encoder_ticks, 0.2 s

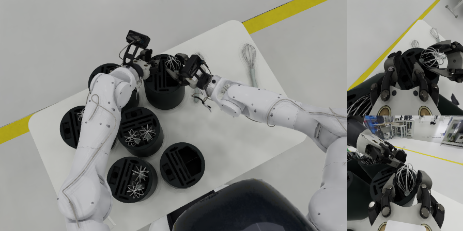R joints -38 -44 14 -84 -27 7 -16, 581 -128 243, 84 53 -11, 54 -84 -1, 50. L joints 10 -87 -2 -35 5 -20 -26, 627 -81 235, 40 -69 -61, -76 -62 20, 21. Camera 225 34 1227, 19 -9 -98, -42 -91 0
1621,1549,2204,1092,1743,2127,1865,50,2166,1053,2024,1647,2101,1818,1756,21

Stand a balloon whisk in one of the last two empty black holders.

1621,1549,2204,1092,1743,2127,1864,68,2167,1052,2025,1650,2101,1817,1753,21
